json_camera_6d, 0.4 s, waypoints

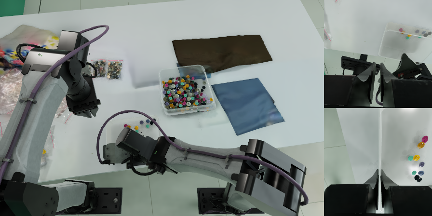R -72 149 768, -45 15 88, -7 -99 13, 2. L -207 13 650, -6 25 97, 96 -26 13, 9. Camera 1080, 2 -41 -91
{"right": {"position": [-0.072, 0.149, 0.768], "rotation": [-0.890, 0.003, -0.456, -0.071, -0.989, 0.133], "gripper": 0.002}, "left": {"position": [-0.207, 0.013, 0.650], "rotation": [-0.281, -0.932, 0.227, 0.958, -0.258, 0.127], "gripper": 0.009}}

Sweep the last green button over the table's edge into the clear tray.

{"right": {"position": [-0.079, 0.163, 0.762], "rotation": [-0.871, -0.019, -0.491, -0.093, -0.975, 0.204], "gripper": 0.000}, "left": {"position": [-0.207, 0.013, 0.650], "rotation": [-0.281, -0.933, 0.227, 0.958, -0.258, 0.127], "gripper": 0.010}}
